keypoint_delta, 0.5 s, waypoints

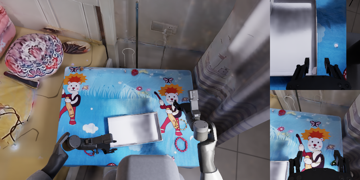R 273 1072 439, -8 60 79, 99 -3 13, 72. L -90 1208 229, 73 68 9, 13 0 -99, 35. Camera 1281, 2 91 42, 100 -2 0

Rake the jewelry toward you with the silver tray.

L513544499500500505501499496
